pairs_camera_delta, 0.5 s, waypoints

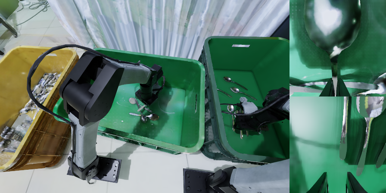R 441 142 554, 6 48 88, 99 9 -11, 23. L 10 37 661, 2 51 86, 73 58 -36, 6. Camera 653, -6 -47 -88

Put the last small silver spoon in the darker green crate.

R: position x=-73 y=-81 z=-151 rotation rx=+5.5 ry=+2.3 rz=-2.3 grip=+1 | L: position x=-109 y=-60 z=-162 rotation rx=+6.4 ry=-5.1 rz=-18.8 grip=-6
